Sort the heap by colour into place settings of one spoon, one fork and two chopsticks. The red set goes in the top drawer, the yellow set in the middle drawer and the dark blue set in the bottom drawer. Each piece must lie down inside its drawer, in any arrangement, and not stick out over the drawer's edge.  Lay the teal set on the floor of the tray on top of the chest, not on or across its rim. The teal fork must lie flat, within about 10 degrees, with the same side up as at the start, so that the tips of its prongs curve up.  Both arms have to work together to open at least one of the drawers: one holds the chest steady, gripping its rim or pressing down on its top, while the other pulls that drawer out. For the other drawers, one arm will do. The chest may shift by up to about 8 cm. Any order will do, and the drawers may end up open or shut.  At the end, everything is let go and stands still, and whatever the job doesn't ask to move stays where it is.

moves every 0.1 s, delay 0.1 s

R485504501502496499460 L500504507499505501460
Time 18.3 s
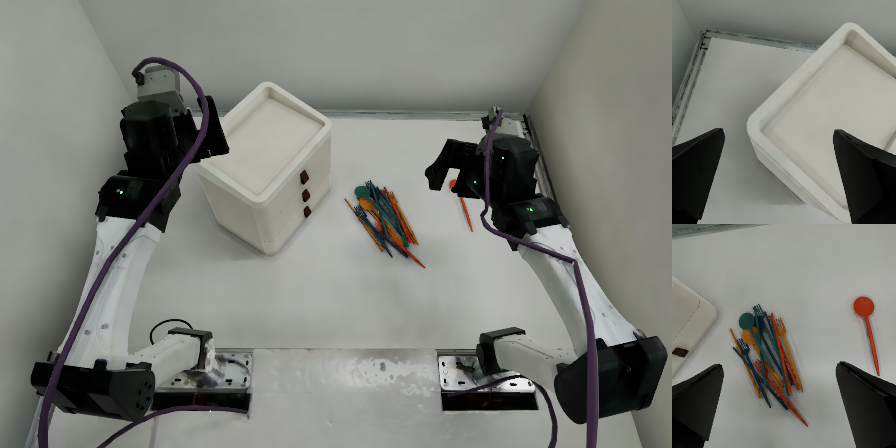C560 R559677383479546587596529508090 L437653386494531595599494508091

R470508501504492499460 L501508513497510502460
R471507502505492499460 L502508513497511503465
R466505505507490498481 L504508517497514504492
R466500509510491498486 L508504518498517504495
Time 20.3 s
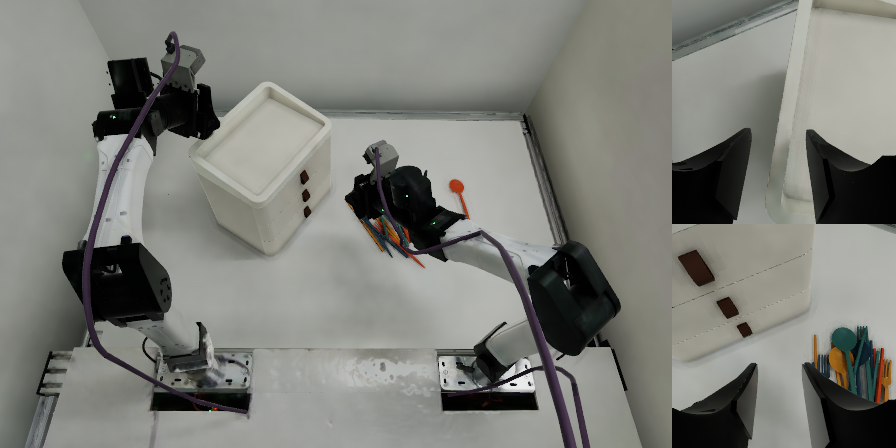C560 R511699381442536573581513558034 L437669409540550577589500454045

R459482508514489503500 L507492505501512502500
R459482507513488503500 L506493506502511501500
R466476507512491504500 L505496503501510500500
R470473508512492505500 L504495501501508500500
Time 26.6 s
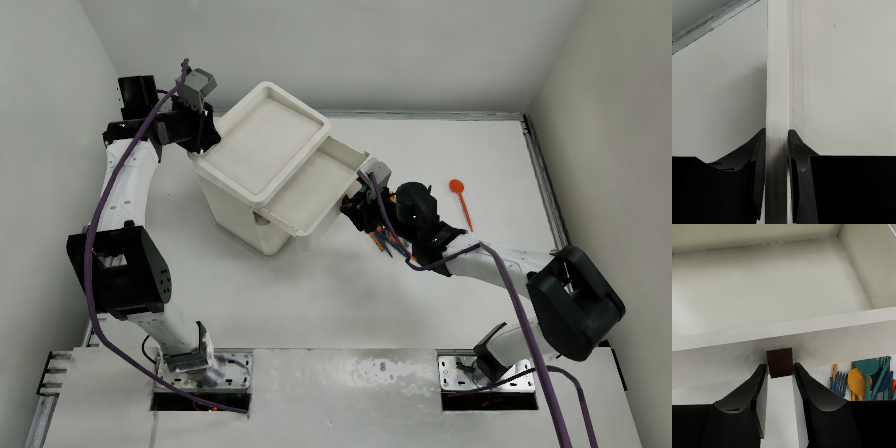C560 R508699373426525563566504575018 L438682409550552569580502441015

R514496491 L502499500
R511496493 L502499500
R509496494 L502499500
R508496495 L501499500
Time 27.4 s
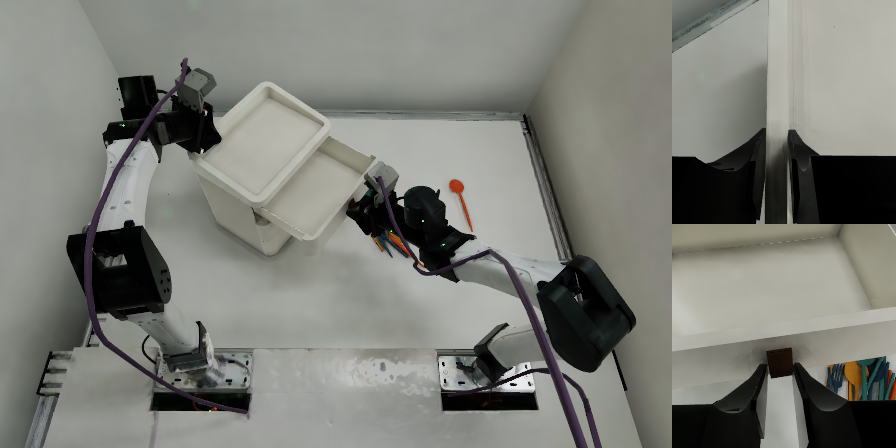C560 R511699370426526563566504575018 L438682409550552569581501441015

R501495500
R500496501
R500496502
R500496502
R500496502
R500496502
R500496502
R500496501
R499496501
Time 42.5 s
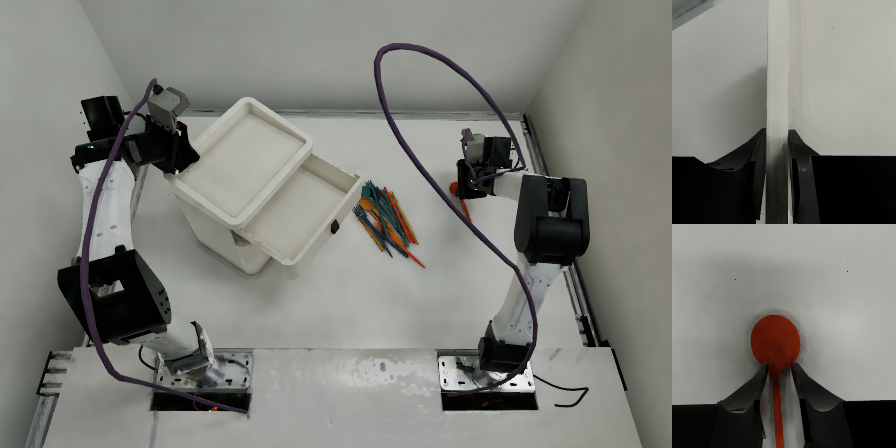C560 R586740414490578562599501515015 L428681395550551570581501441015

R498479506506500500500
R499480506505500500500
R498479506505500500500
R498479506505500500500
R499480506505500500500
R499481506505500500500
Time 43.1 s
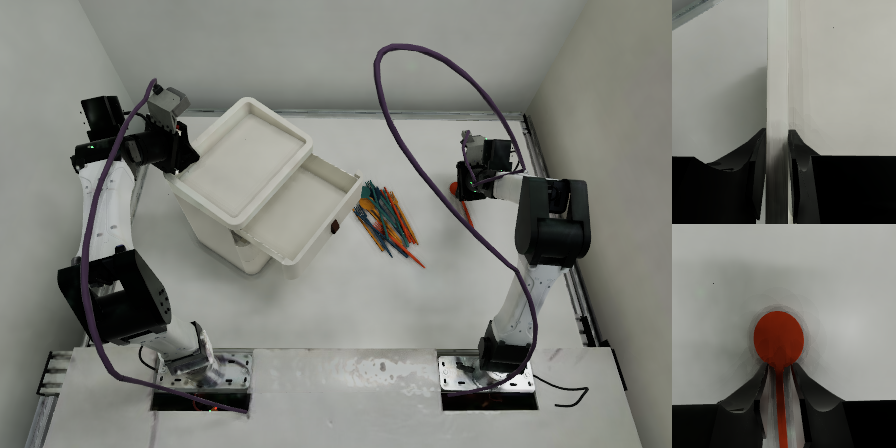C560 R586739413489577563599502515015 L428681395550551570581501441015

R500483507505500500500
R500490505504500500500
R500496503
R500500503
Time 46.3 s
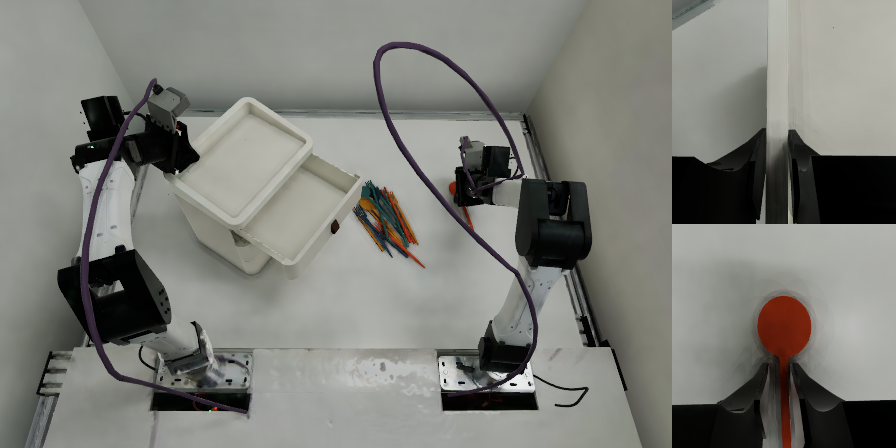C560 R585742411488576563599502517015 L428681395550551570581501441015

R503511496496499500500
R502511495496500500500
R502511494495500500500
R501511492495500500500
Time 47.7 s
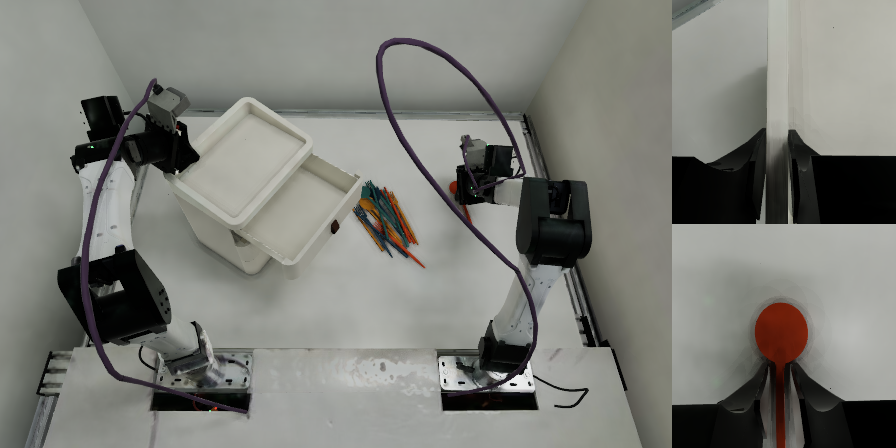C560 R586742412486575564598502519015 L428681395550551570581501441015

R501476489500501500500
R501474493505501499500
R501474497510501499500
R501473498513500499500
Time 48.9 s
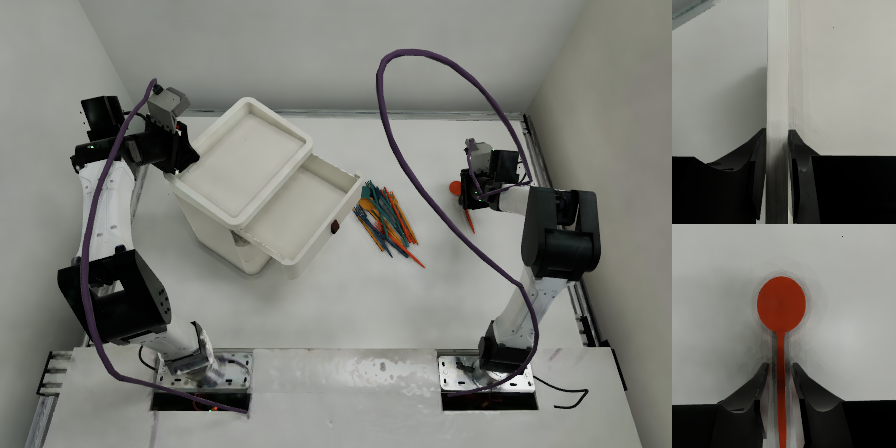C560 R587737407487573567598501518015 L428681395550551570581501441015

hold
R499505497
R499505497
R499504498
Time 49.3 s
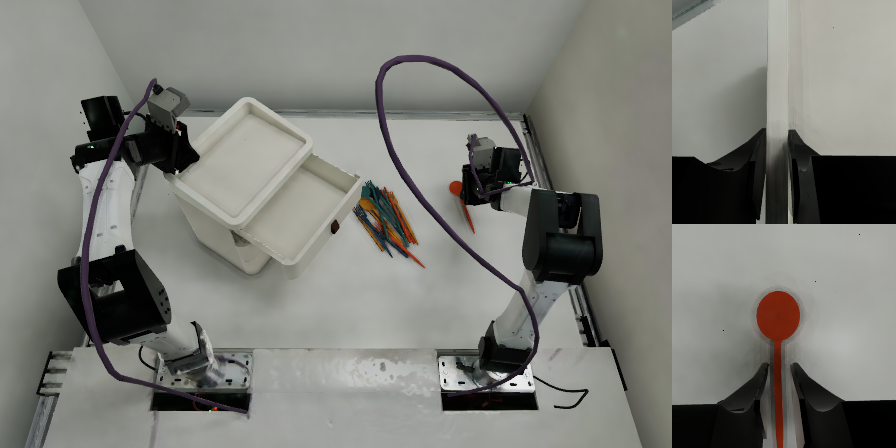C560 R587734408487571569598500519015 L428681395550551570581501441015

R499504498
R499503499
R500503499
R500503499
R500503499
R499503499
R498505499496500500500
R498506500493500500500
R498507502490500499500
R499505505490501499500
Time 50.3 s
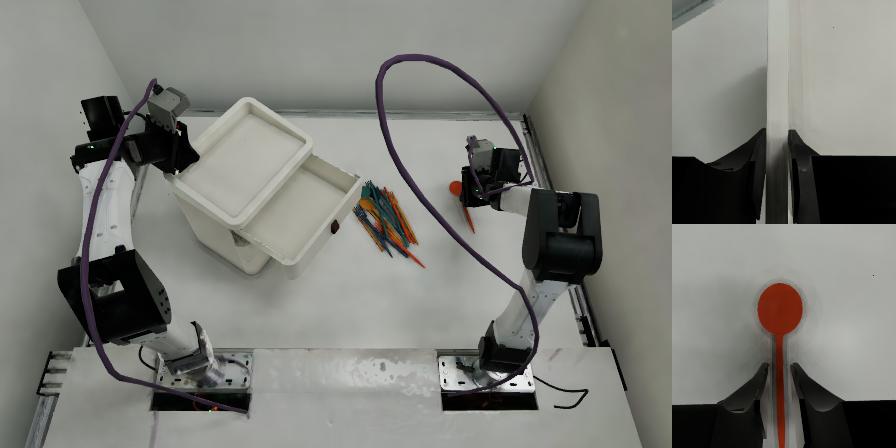C560 R587736407487574567598501518015 L428681395550551570581501441015

R499506504492500499500
R499510499493500498500
R499514496493500498500
R500515497494501498500
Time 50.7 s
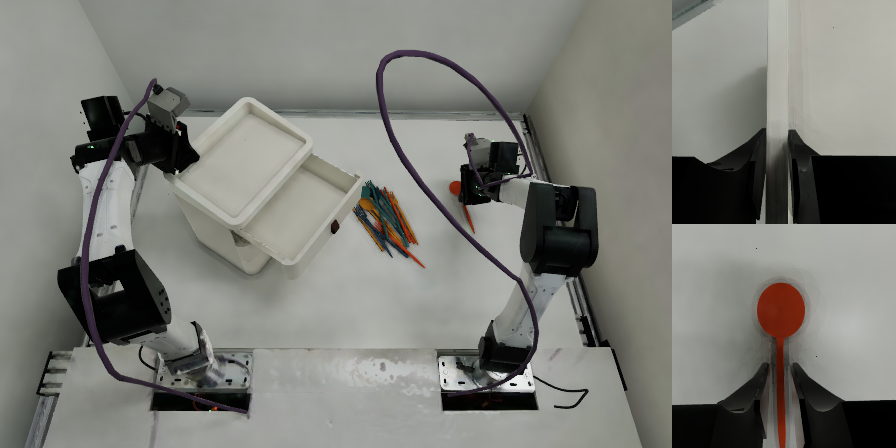C560 R587738408486578561598503518015 L428681395550551570581501441015

R500513500496501498500
R500509502497501498500
R500507503
R500507503498500498500
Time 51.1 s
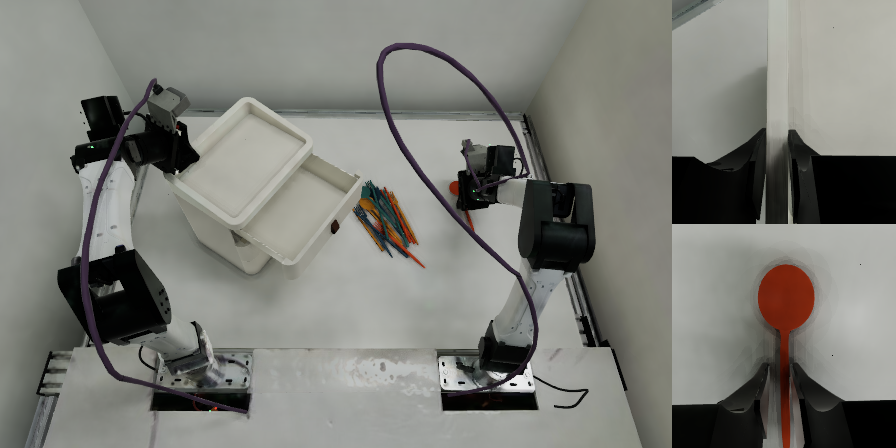C560 R586742406486581557598504518015 L428681395550551570581501441015

R500509502497500499500
R500512501497500499500
R500512500497500499500
R501512498496501498500
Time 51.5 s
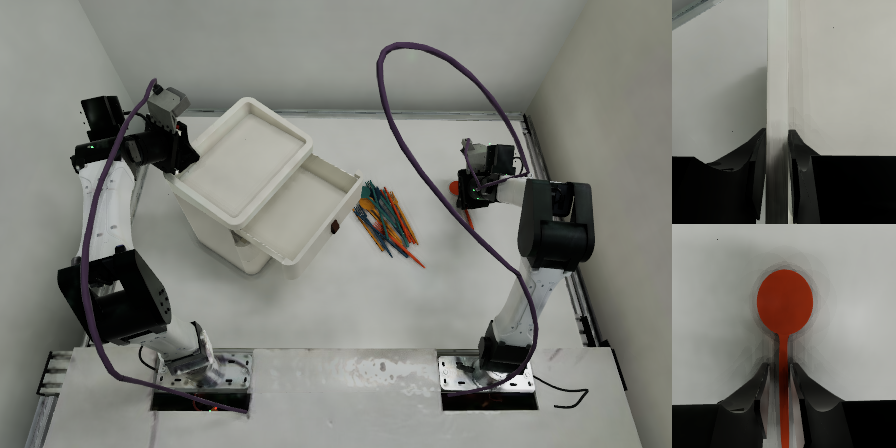C560 R586742407486581557598504518015 L428681395550551570581501441015

R501512498496501498500
R501512498496501498500
R500512498496500498500
R500512498496500498500
R500511497496500499500
R500511494496500499500
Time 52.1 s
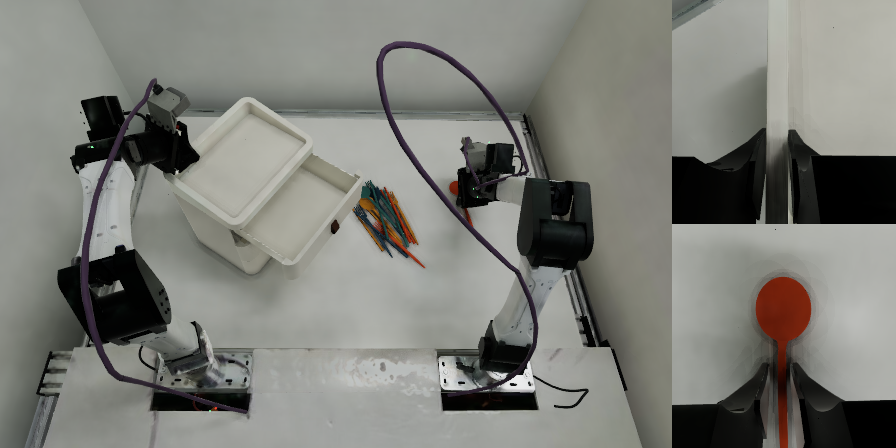C560 R586742408486581558598504518015 L428681395550551570581501441016

R500511492496501499500
R500511492496501499500
R500511492496501499500
R500511492496500499500
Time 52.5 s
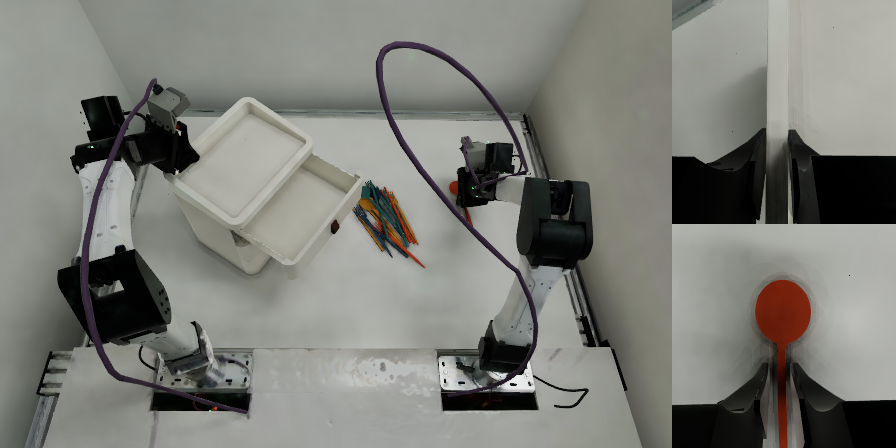C560 R586742409487581558598503518015 L428681395550551570581501441016

R500511492496500500500
R500511492496500500500
R500508492496500500500
R500505492496500500500
R500505492496500500485
R500505492496500500485
R499505492496500500492
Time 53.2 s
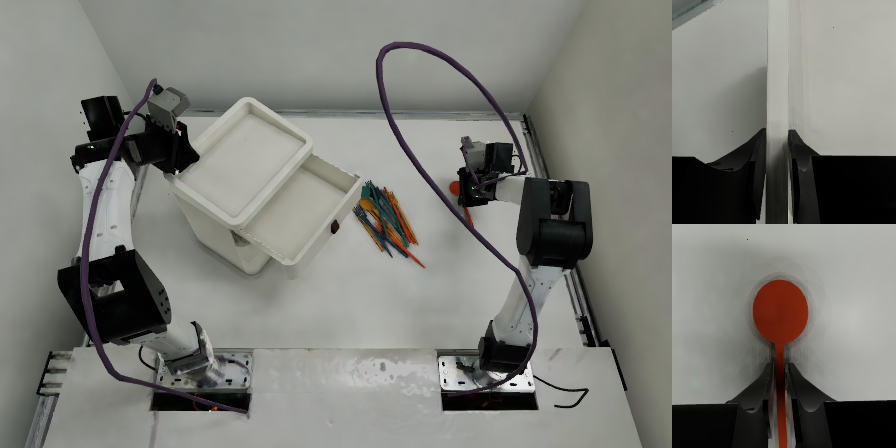C560 R587742409488581558598502518007 L428681395550551570581501441016

R499505492496500500495
R499505492496500500495
R499505492496500500495
R499498493497500500495
R499490495498500500495
R498477496
R498465498
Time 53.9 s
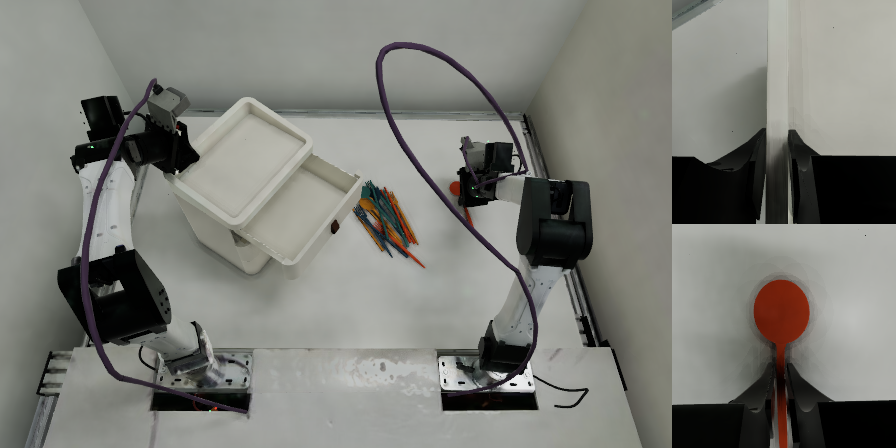C560 R587742408488582556598503518006 L428681395550551570581501441016

R495452499501503500495
R491440503504506500495
R482423510509512499495
R485428519513511499495
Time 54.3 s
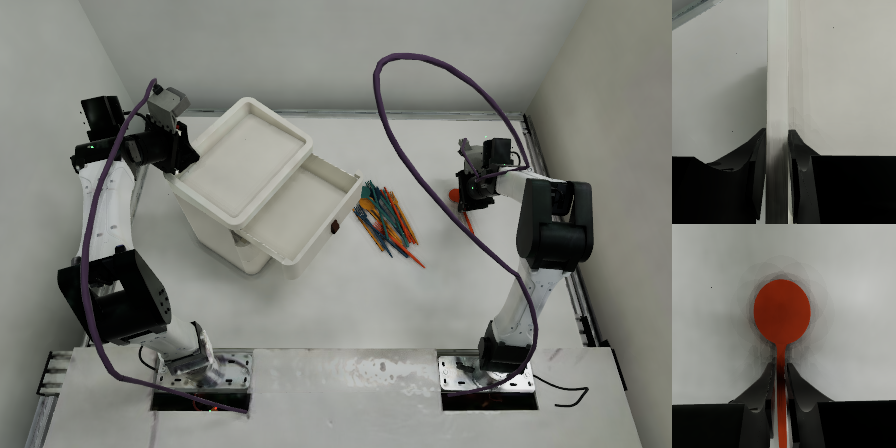C560 R584739402488588545599505516006 L428681395550551570581501441016

R481421521514516499495
R479419518513521499495
R486433516512519499495
R481425515513520499495
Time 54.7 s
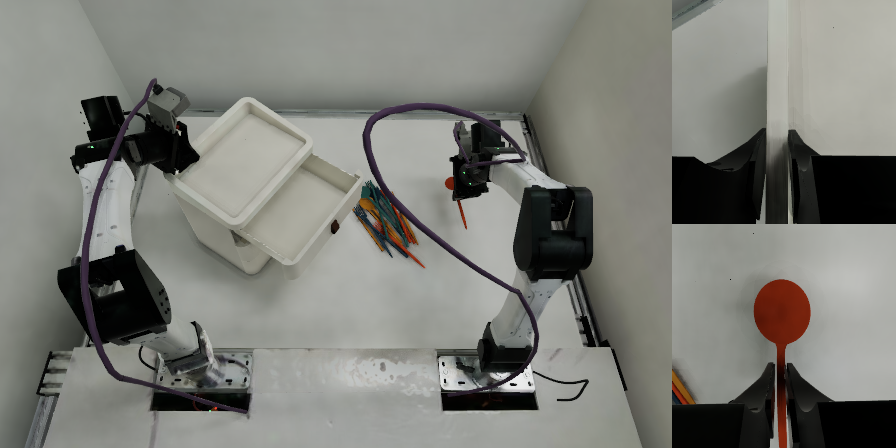C560 R577725403495588547600503505006 L428681395550551570581501441016

R480421512512523499495
R486431513512520499495
R481425513513521499495
R485436507511521500495
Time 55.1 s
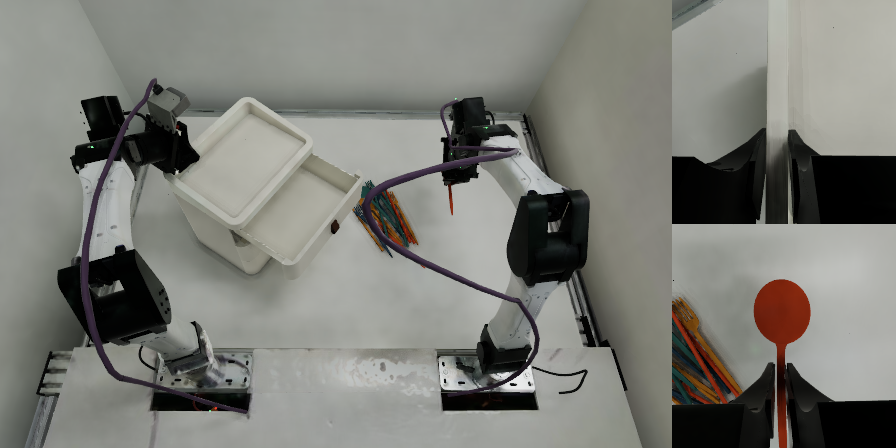C560 R569712405504588548600500491006 L428681395550551570581501441016

R487436506510522500495
R491451509511516500495
R499470508508512500495
R505483507507508500495
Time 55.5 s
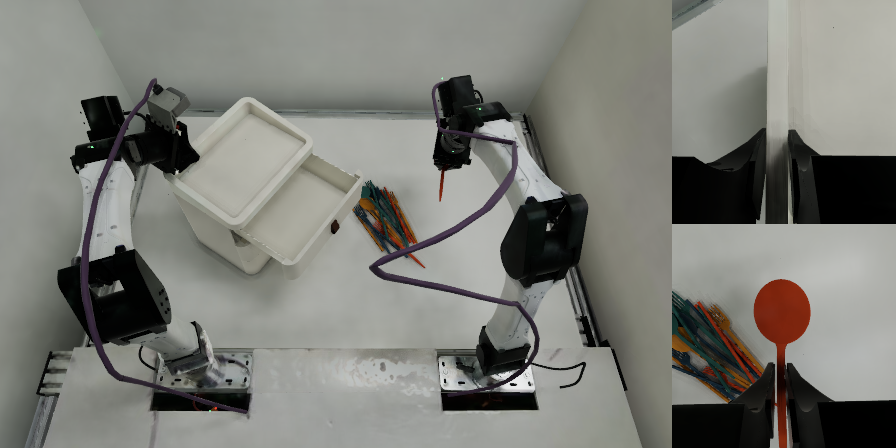C560 R563698405512586549597500477006 L428681395550551570581501441016

R506484510508506500495
R504479515511505501495
R504477516512504501495
R503477516512503501495
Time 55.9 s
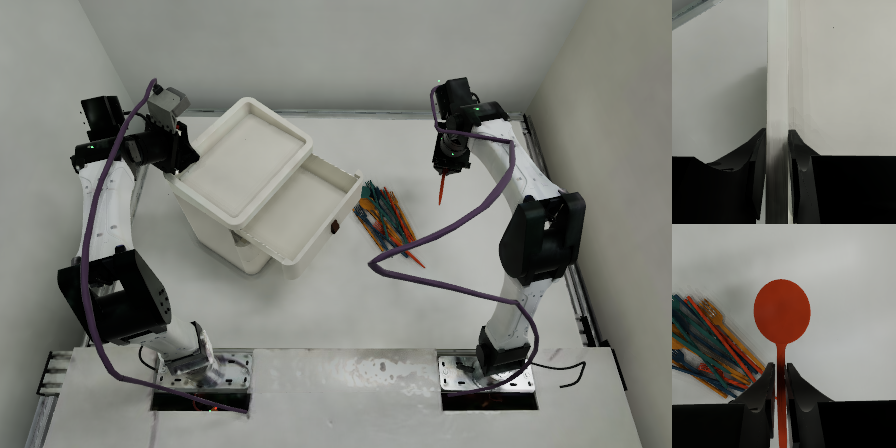C560 R564700403515588546596498473006 L428681395550551570581501441016

R501478515511502501495
R499480512509501501495
R499484508507500501495
R500489503504500501495
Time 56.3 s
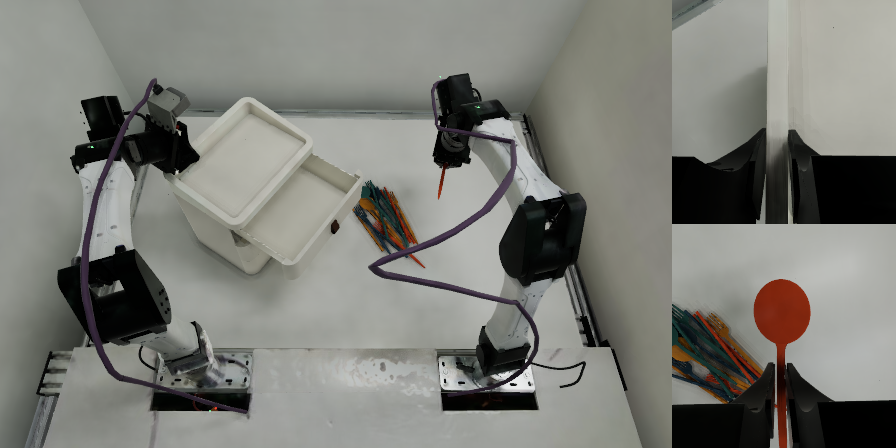C560 R564697407516584551596499471006 L428681395550551570581501441016

R500495500
hold
R499503498
R500504499
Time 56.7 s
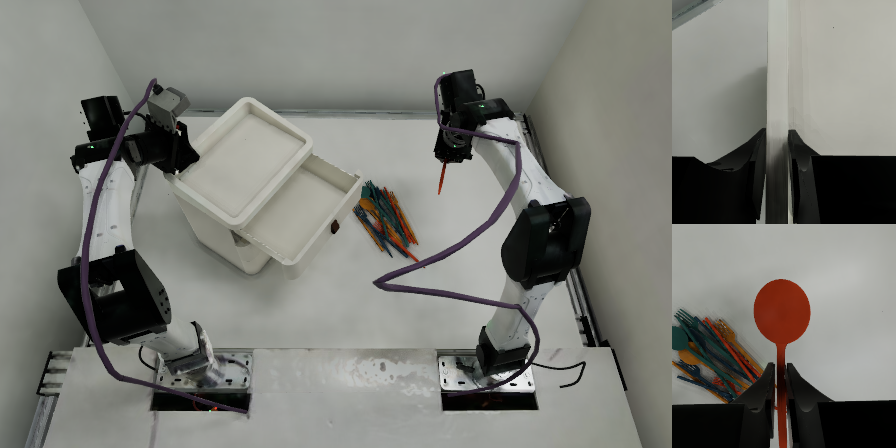C560 R564694408515582555596501471006 L428681395550551570581501441016

R500504499
R500504499
R499504499
R500504499
R500504499
R500504498
R499504498
R487499493499501501495
R474493488499502502495
R475491488500502503495
R467488485500503503495
R467488483500504503495
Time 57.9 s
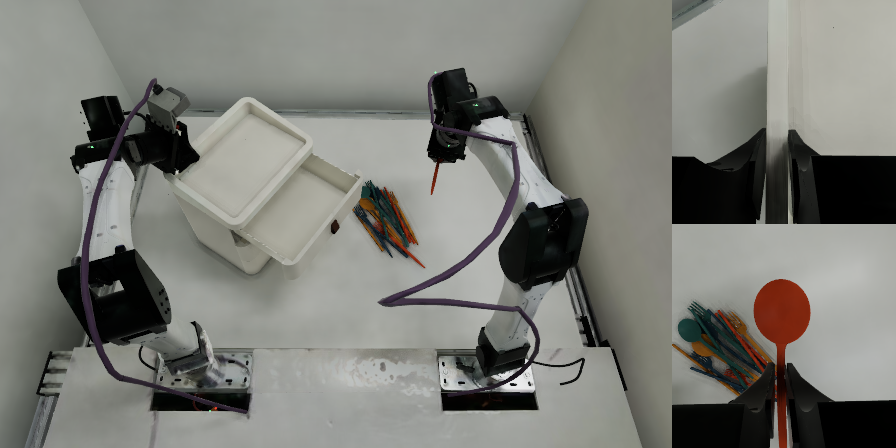C560 R558691406513583555596504471006 L428681395550551570581501441016

R465484480500506503495
R474488484500505502495
R474490483499506501495
R475493482498507501495
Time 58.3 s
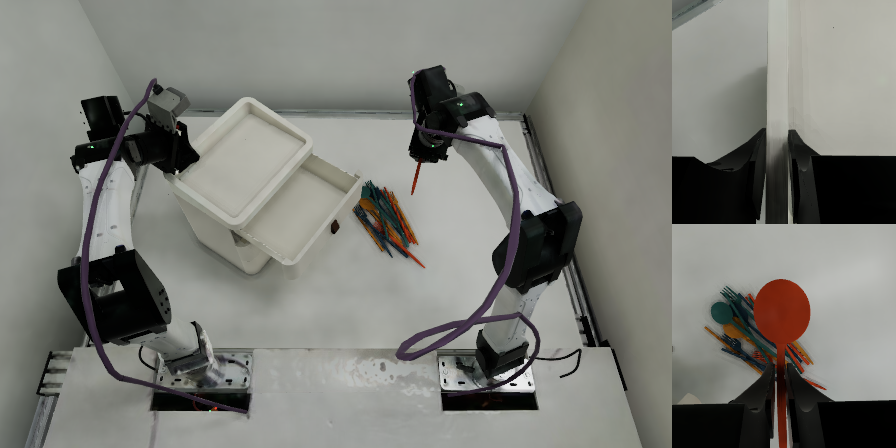C560 R547686401510582556595509470006 L428681395550551570581501441016

R468490481498507501495
R474495484498505501495
R473499483498505501495
R475502481498507501495
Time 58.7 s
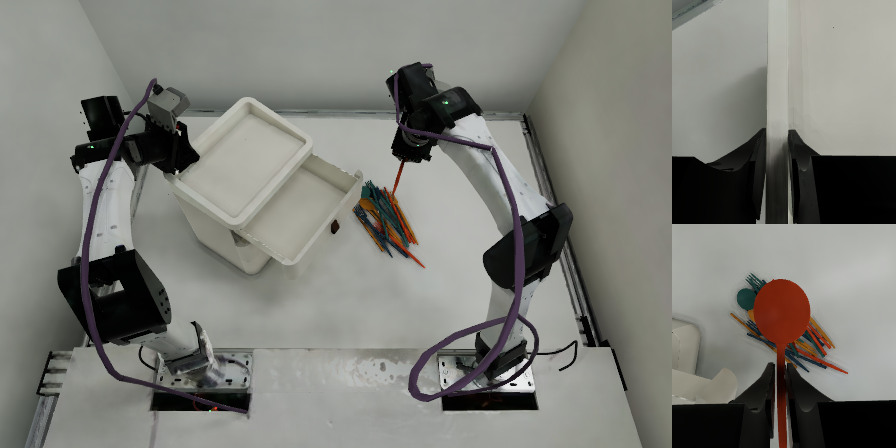C560 R536680397508582557594513468006 L428681395550551570581501441016

R467499480499507502495
R473500485499506501495
R472502484500506502495
R474505484500507502495
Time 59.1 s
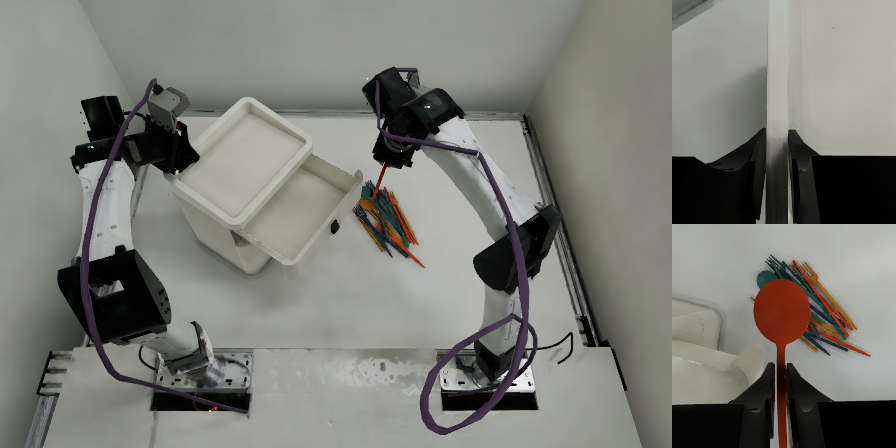C560 R526678392506582557592517466006 L428681395550551570581501441016

R467505481500507503495
R473504486500505502495
R470505486501505503495
R472507486501507504495
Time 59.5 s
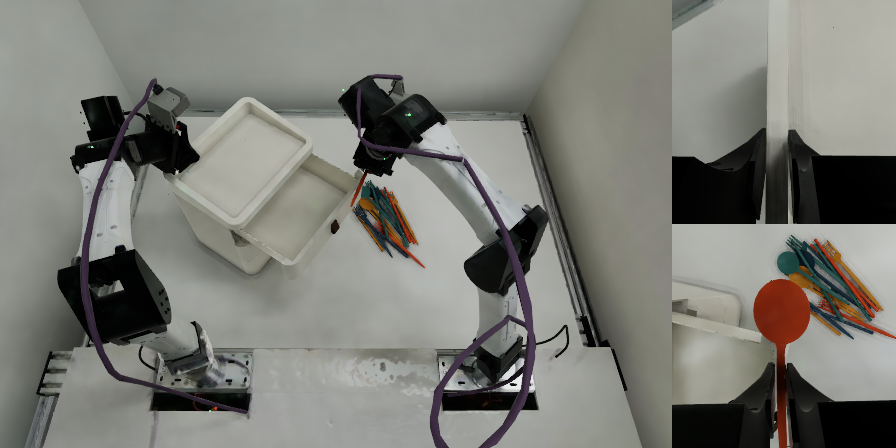C560 R516677387503582557590522463006 L428681395550551570581501441016

R466507483502507505495
R472506486502506503495
R470506486502506504495
R474506490503507504495
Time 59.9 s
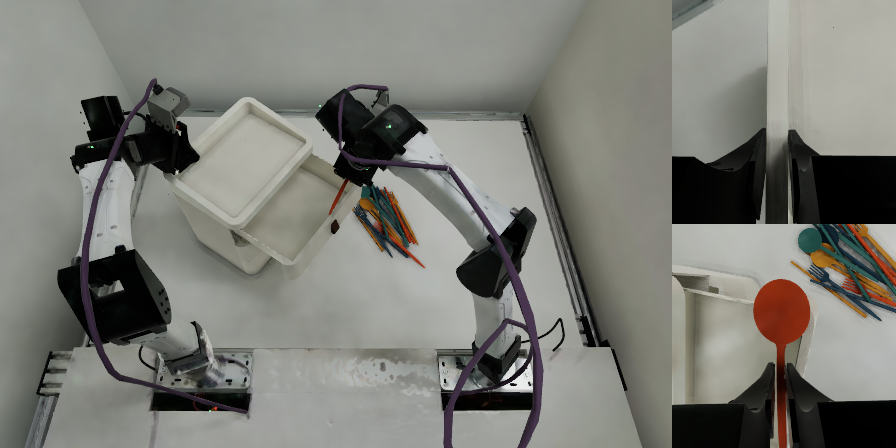C560 R506677382500581559587529461006 L428681395550551570581501441016

R474506490503507503495
R475506489502505503495
R480506493502505502495
R487507495502505500495
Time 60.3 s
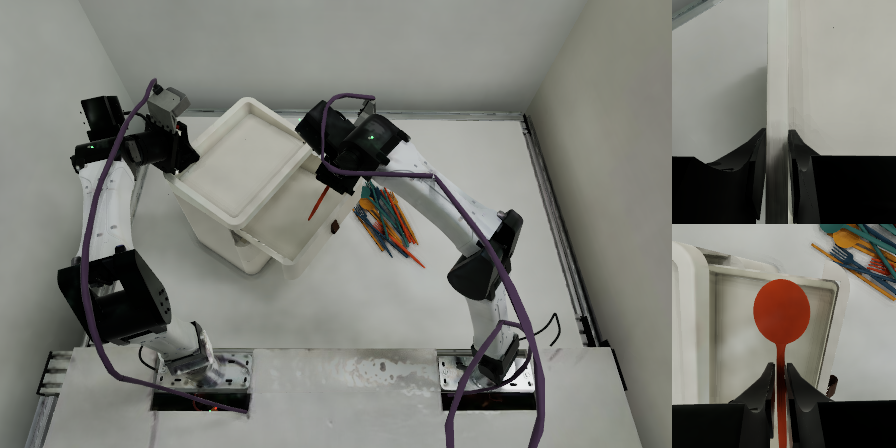C560 R498677378497580560584535458006 L428681395550551570581501441016

R491506497502505500495
R491506496502504499495
R491506496501503499495
R492506497501502499495
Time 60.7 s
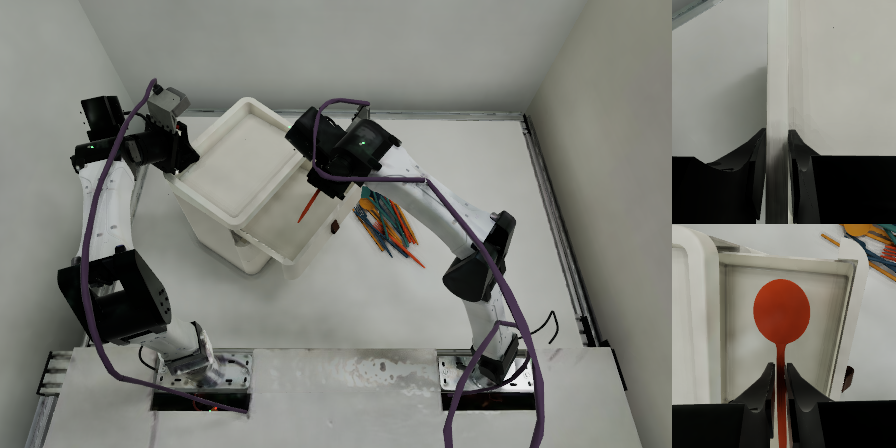C560 R494677377496579561582538457006 L428681395550551570581501441016

R493507497501502498495
R494508496501502498495
R494508496501502498495
R496508497501502497495
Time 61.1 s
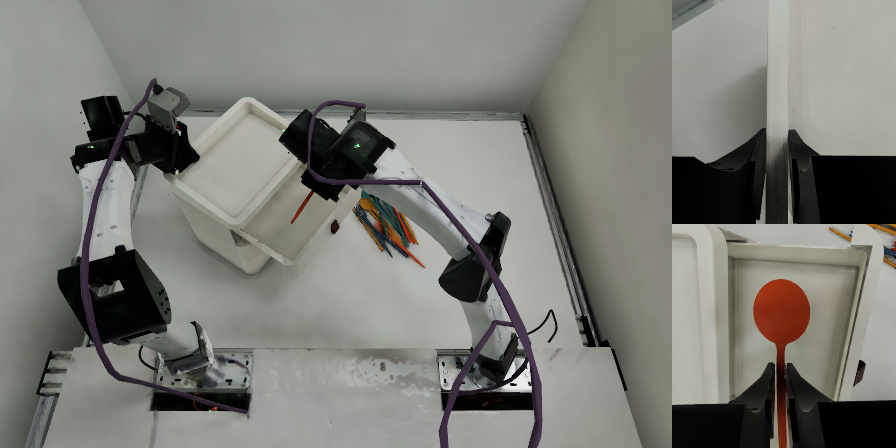C560 R491676376495578562580540456006 L428681395550551570581501441016

R499507499501502497495
R501507501501502496495
R502507501501502496495
R502507500500501496495
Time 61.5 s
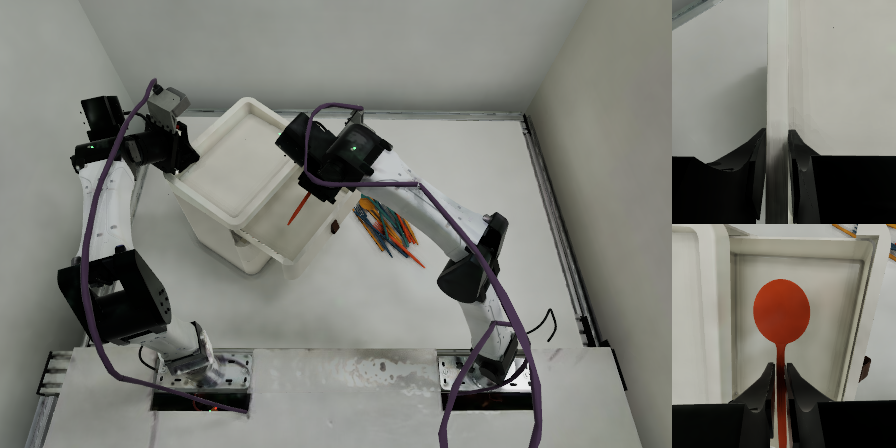C560 R490677375495578562580541456006 L428681395550551570581501441016

R502507500500501496495
R501505499
hold
hold
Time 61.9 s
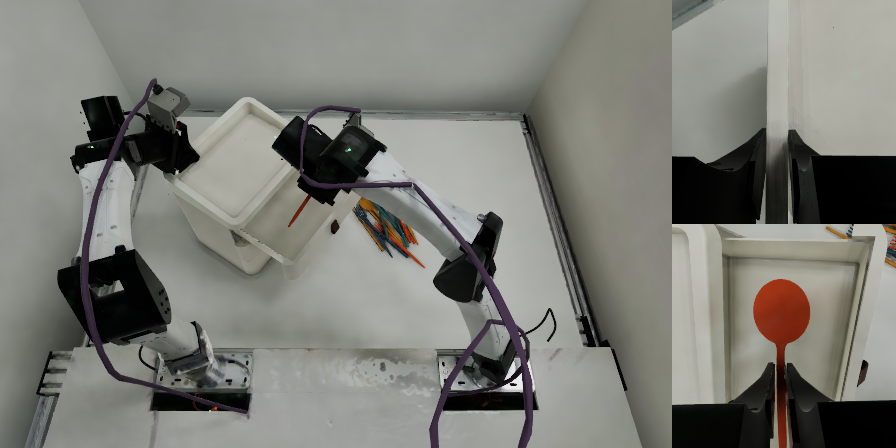C560 R490679375498578562581538455006 L428681395550551570581501441016

R501498500
hold
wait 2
R500499500500504504495
R501499501499508508495
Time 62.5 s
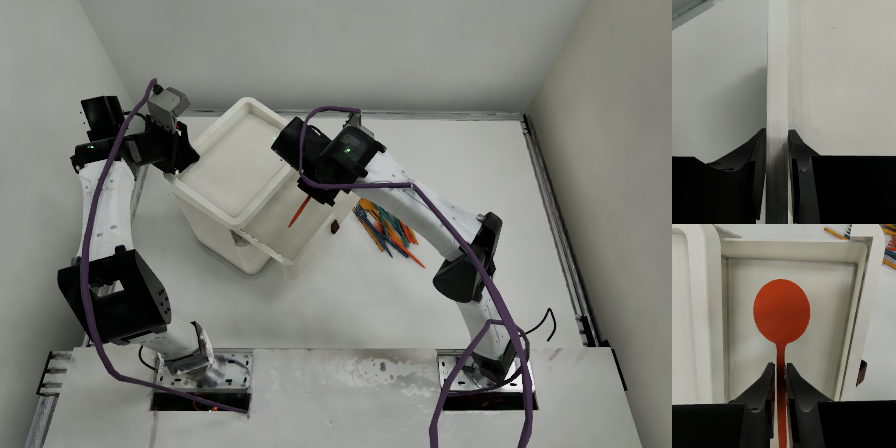C560 R490679375499578562581538455006 L428681395550551570581501441016

R499508501498511510495
R497516501496514511495
R494521500496510508495
R491518500497507506495
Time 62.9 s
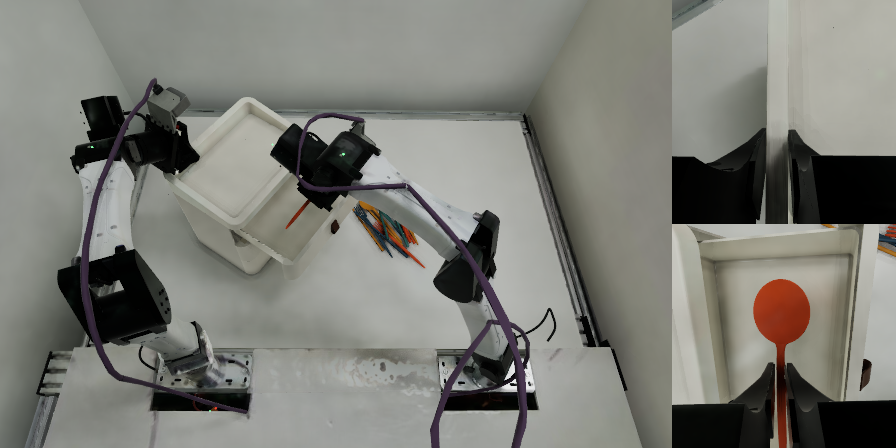C560 R491684375502580560575539446006 L428681395550551570581501441016

R490519499497503503495
R490520498496501501495
R490525496496499499495
R490527496495498498495
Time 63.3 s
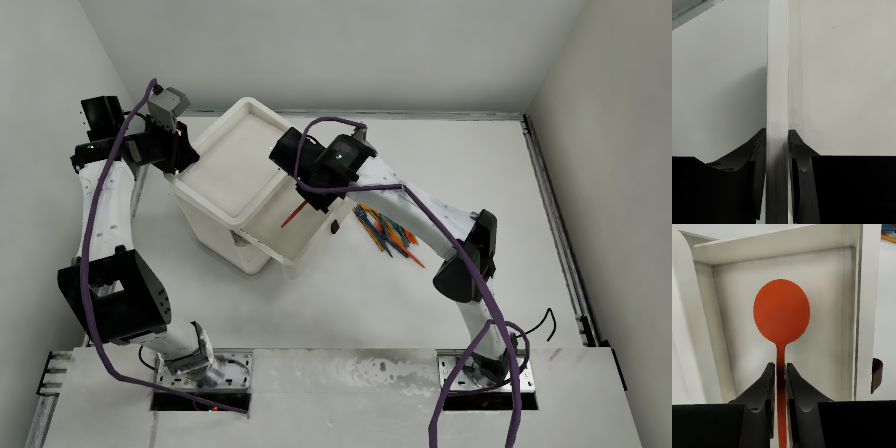C560 R490686376502580560571541443006 L428681395550551570581501441016

R491524495495498498495
R492522496496498498495
R493521496496498498495
R493519495496498499495
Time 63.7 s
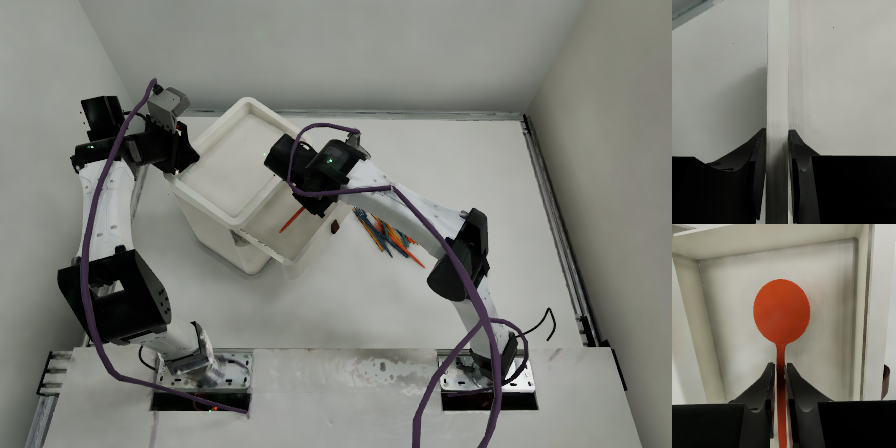C560 R488690376504581558572538442006 L428681395550551570581501441016

R493519495496499499495
R494517496496499499495
R494516496496499499514
R495513496497499500512
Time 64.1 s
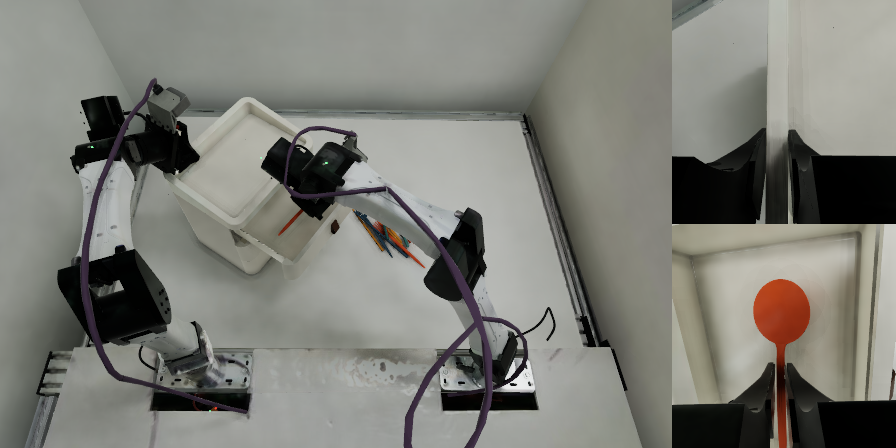C560 R487693376505582558573536442006 L428681395550551570581501441016

R496508496497499500511
R496506496
R496506496
R496506496
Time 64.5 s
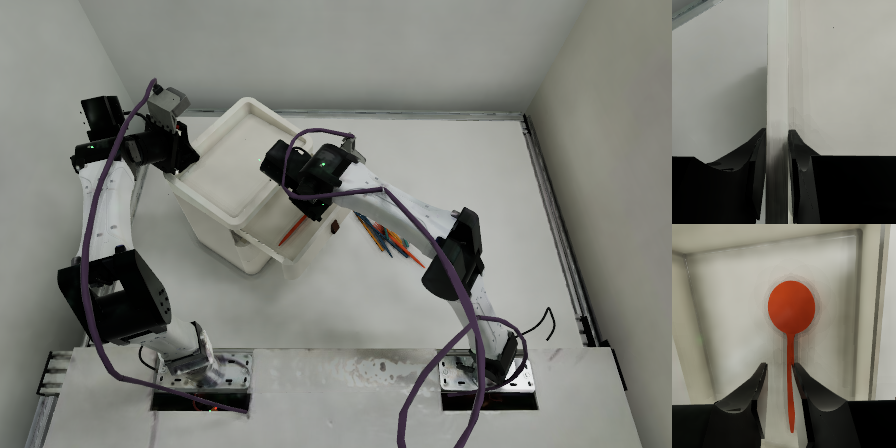C560 R487694376506582557573535442017 L428681395550551570581501441016

R497505497
R498503498
R499502499
hold
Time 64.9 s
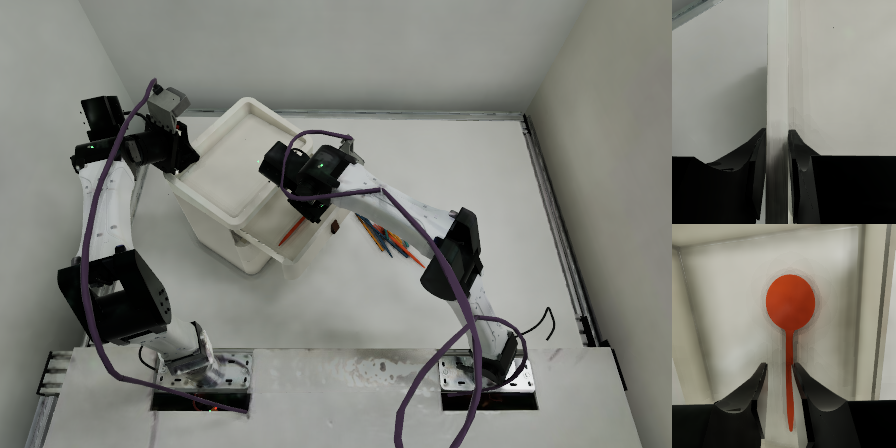C560 R486695375505583556574534442017 L428681395550551570581501441016

hold
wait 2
R507498497
R513496492
R517482491502500503500
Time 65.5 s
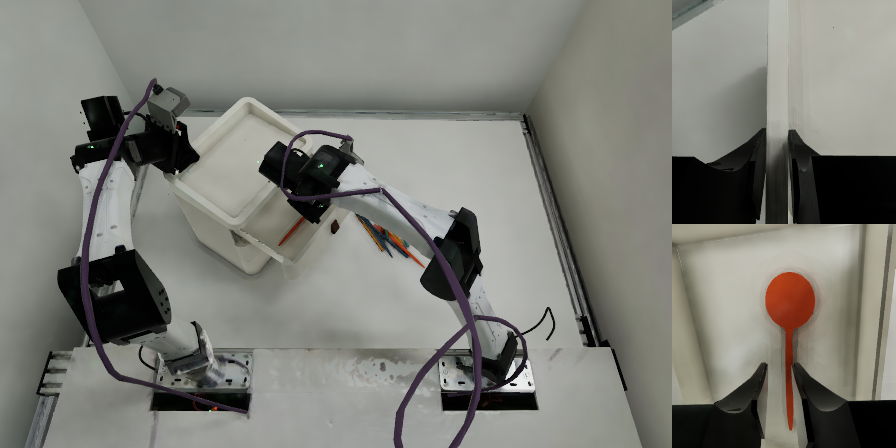C560 R486697374506583555574533441017 L428681395550551570581501441016

R518459492505500508500
R515430495510500515500
R516416496512500518500
R529433502509494510500
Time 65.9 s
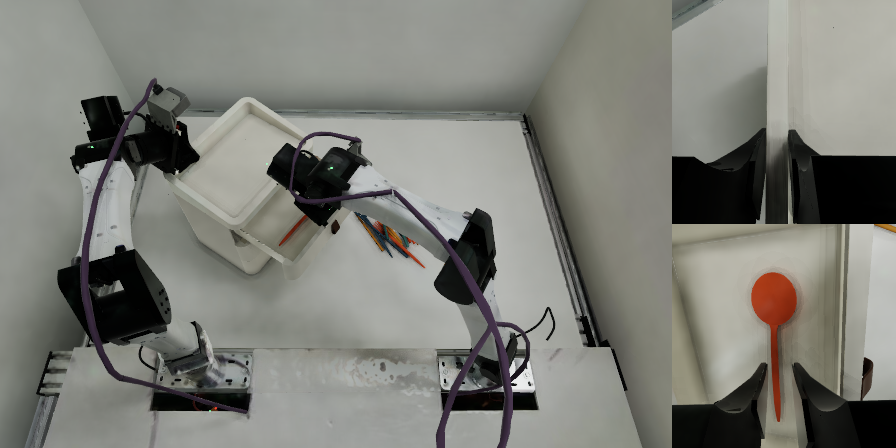C560 R490690372502583556573537442017 L428681395550551570581501441016

R540456507506487500500
R547479511503481491500
R550491514502478485500
R547491512502474484500
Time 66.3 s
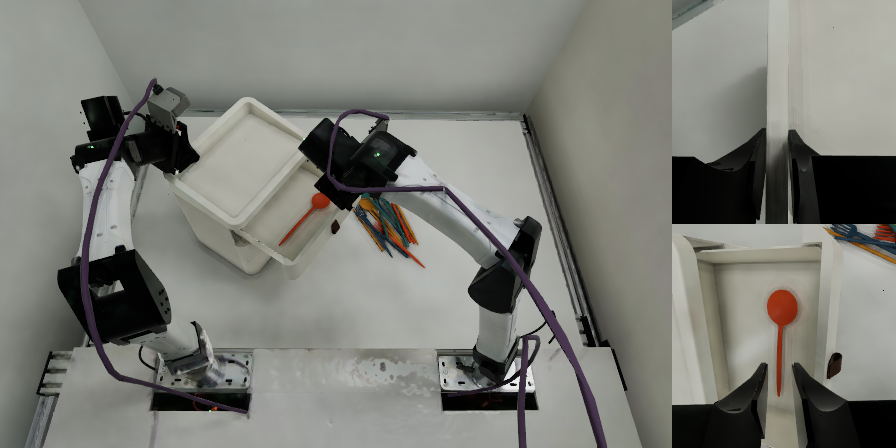C560 R501677373495580560576542450017 L428681395550551570581501441016

R544488510503472485500
R545487509503471486500
R546488509504471486500
R543499508504472487500
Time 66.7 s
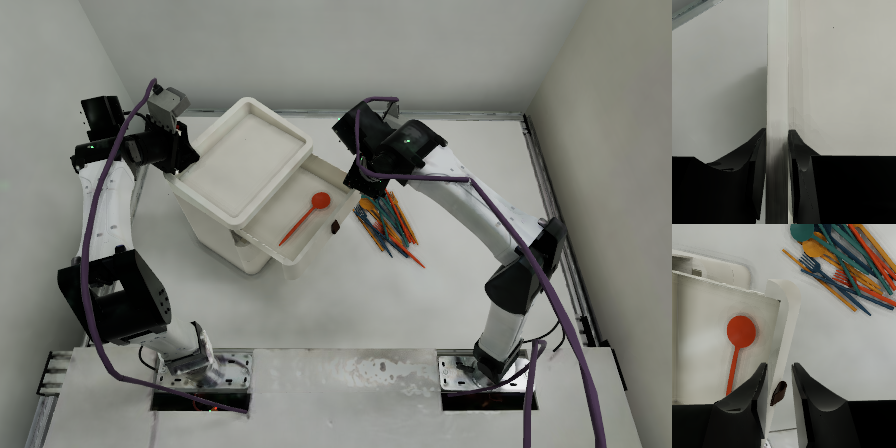C560 R514678377495582557591528468017 L428681395550551570581501441016

R538510508504472488500
R529513506504476490500
R521518507505479493500
R515520509507481496500
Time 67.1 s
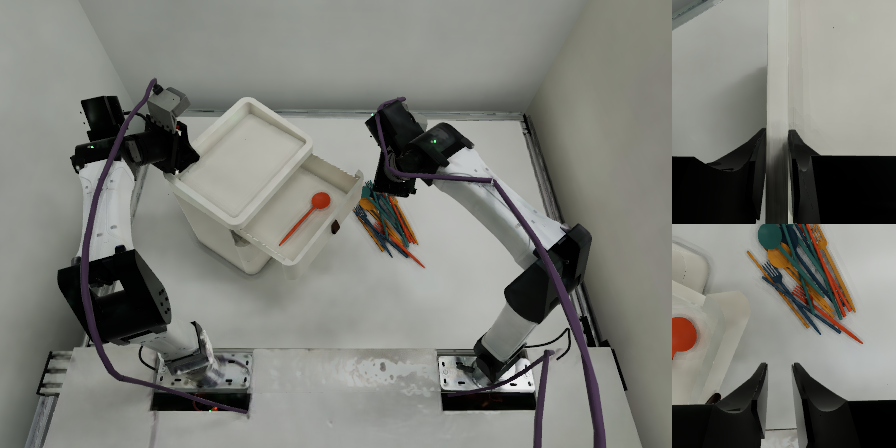C560 R526685378495584554598515487017 L428681395550551570581501441016

R515525509507483498500
R509514509508486500500
R508514512509488501500
R507516512509488502500
